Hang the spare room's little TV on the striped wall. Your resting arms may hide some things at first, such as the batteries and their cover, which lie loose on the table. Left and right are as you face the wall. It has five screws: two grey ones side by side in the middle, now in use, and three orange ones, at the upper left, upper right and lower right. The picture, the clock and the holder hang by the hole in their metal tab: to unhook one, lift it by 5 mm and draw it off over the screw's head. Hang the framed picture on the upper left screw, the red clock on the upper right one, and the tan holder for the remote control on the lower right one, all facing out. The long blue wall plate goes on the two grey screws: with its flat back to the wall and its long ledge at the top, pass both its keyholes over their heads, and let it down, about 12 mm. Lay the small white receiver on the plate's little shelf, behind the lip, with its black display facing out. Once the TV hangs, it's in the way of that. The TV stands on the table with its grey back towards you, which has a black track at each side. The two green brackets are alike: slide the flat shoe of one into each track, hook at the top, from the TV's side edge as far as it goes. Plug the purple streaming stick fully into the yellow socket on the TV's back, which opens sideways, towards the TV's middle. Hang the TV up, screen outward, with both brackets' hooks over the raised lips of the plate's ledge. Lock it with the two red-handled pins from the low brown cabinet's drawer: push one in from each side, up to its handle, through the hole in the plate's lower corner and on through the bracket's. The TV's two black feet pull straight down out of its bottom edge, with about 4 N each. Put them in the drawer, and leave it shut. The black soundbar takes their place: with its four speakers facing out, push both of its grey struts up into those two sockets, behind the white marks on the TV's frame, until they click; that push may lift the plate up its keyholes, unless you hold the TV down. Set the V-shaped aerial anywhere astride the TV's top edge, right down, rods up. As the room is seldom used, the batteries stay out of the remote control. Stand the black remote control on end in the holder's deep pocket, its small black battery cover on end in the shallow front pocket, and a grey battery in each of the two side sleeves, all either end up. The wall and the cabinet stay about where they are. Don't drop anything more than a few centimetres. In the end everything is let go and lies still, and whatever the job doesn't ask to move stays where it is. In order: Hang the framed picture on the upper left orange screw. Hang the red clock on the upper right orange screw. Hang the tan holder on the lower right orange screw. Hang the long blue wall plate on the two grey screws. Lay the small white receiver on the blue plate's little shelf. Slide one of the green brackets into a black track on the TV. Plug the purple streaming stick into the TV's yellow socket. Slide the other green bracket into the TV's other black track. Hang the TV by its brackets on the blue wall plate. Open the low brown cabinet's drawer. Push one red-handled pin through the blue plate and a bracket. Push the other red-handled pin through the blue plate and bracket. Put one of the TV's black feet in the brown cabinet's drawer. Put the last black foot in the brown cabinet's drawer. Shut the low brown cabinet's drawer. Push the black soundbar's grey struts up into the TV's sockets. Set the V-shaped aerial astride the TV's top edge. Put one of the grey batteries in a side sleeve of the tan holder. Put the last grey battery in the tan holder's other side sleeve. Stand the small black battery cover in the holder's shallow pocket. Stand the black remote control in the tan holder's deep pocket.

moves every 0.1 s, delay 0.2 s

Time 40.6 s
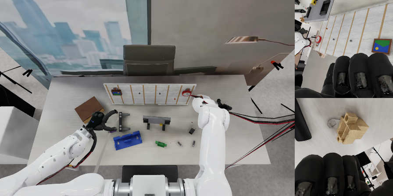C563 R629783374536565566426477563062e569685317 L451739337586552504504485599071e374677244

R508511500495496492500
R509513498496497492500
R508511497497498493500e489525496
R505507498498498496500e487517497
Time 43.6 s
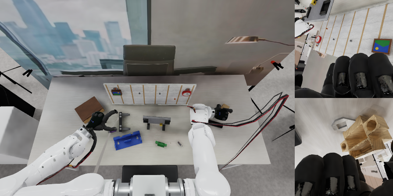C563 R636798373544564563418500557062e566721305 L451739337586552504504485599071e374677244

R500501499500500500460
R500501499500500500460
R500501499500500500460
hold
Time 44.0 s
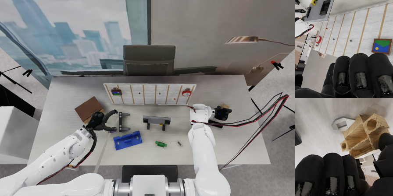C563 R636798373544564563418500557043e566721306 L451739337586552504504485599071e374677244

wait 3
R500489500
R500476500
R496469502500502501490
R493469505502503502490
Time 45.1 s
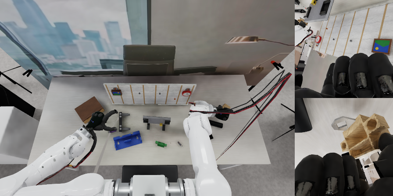C563 R632789370544567559425491565043e558701316 L451739337586552504504485599071e374677244

R477491496505512512490
R478490497506513512490
R479490497506513512490
R480490496505513512490
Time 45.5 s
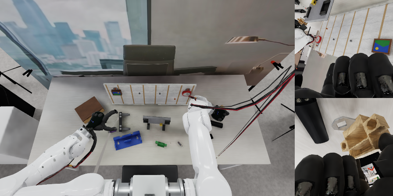C563 R624788367542571557438477575043e556693317 L451739337586552504504485599071e374677244

R480490495505513512490
R480490496505513512490
R481490496505513512490
R481491495505513512490
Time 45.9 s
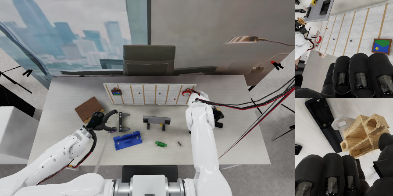C563 R614786364540575553460462583043e557683318 L451739337586552504504485599071e374677244

R481491495505513512490
R481491495505513512490
R481492496506513512490
R481493497506513512490
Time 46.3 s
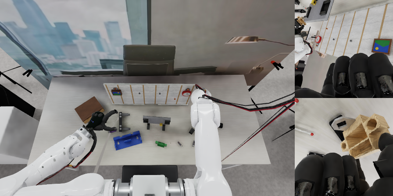C563 R604784360535579550487451586043e561674318 L451739337586552504504485599071e374677244

R481493499505513512490
R481494500505513512490e520485494
R481495501505513512490e521487494
R481496501505514513490
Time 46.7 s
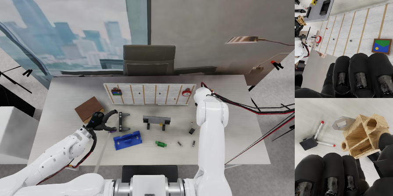C563 R595783358530581550513445582043e566668316 L451739337586552504504485599071e374677244

R482496502505513513490
R481497503505513513490
R481498505505513513490
R481499506505513512490
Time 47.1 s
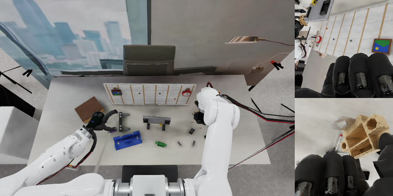C563 R586782358523583550539445574043e573664314 L451739337586552504504485599071e374677244

R482500507505514512490
R481500508505514512490
R482501509505513512490
R481502509505513513490
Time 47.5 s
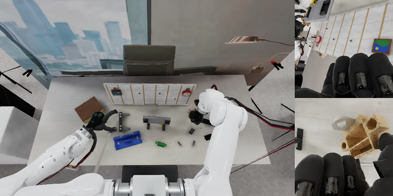C563 R578783360518584551559449562043e579664312 L451739337586552504504485599071e374677244

R481503508504513513490
R481503508504513513490
R481503508505513513490
R481504508504513513490
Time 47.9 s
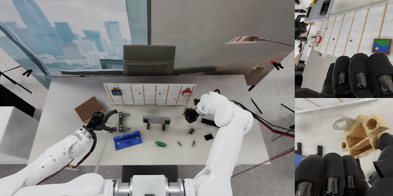C563 R568784364512583554581460543043e585667311 L451739337586552504504485599071e374677244

R480504507504513512490
R480504508504513512490
R480504507504513513490e514515494
R480504508504513513490e514516494
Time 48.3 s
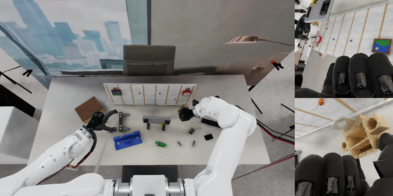C563 R560785367508581558592472527043e589670309 L451739337586552504504485599071e374677244

R481504507504513513490
R483504506504511512490
R490503502502506507490
R493503504501505505490
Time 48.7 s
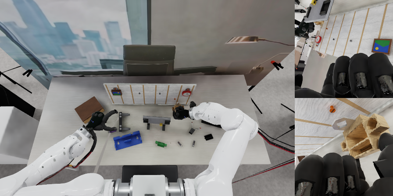C563 R550786371504578562599491506043e593676308 L451739337586552504504485599071e374677244

R492501509502506505490
R495501508502504504490
R498500508
R500500509501501500490
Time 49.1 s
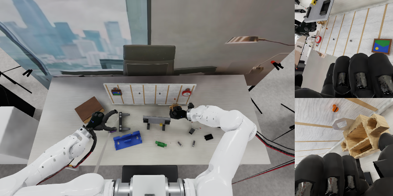C563 R547787372503578563600497499043e593679308 L451739337586552504504485599071e374677244

R500499510501501500490
R501499509
R501499509500501500490
R501500509
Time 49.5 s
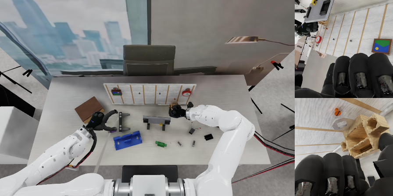C563 R547787375503577563600499498043e592681308 L451739337586552504504485599071e374677244

R501500506
R501500503
R501499502
R501499502
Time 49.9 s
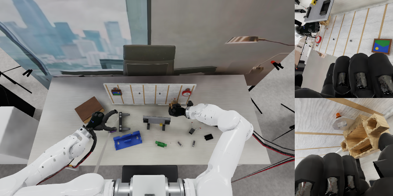C563 R546788377503577563600499497043e592682309 L451739337586552504504485599071e374677244

R501499502
R501499502
R501499502
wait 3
R500499503501499501490
R500499505502499501490
R501500505
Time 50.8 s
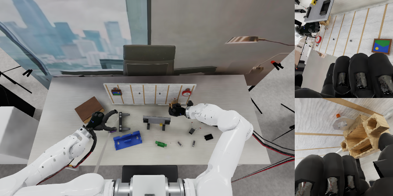C563 R547787378502577564600499497043e592683309 L451739337586552504504485599071e374677244

R500501504
R500500505
R500501505
R500501503
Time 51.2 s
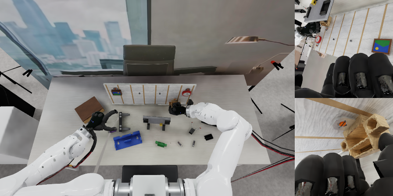C563 R547787380502576565600499498043e591683309 L451739337586552504504485599071e374677244

hold
hold
hold
hold
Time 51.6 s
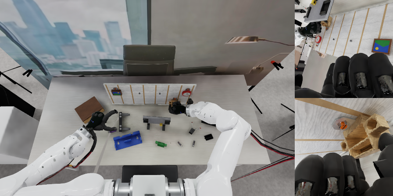C563 R547787381502576565600499498043e591684309 L451739337586552504504485599071e374677244

hold
hold
R500503500
R500506500
R500504500
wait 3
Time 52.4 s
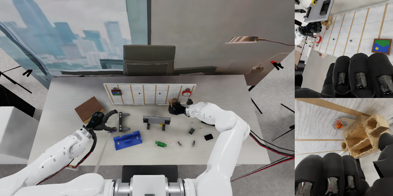C563 R547789381502576565600499498043e590685309 L451739337586552504504485599071e374677244

R500500500501500500521
R500500500501500500521
R500501499500500500518
hold
hold
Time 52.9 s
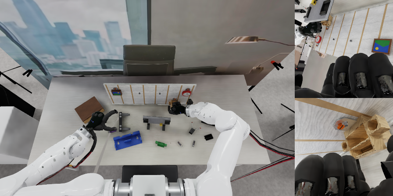C563 R547788381502576565600499498057e590685309 L451739337586552504504485599071e374677244

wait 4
R500495496
R500489491
R500482489
R500478487
